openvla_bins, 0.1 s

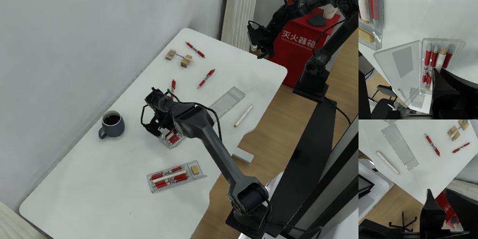R 330 -280 1444, -19 43 88, -22 -89 39, 38. L -22 45 1438, 30 55 78, -71 -42 56, 11. Camera 1232, 0 -58 -82

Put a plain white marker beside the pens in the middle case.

128 128 128 128 128 128 96 128 128 128 128 128 128 0
